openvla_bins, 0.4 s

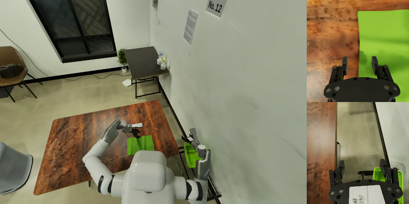R 313 323 1213, -21 -21 95, 97 -15 18, 70. L -143 321 1272, 55 47 69, 17 74 -65, 48. Camera 1226, 2 -66 -75

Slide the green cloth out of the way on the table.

128 128 128 128 128 128 255 129 134 133 128 128 128 170
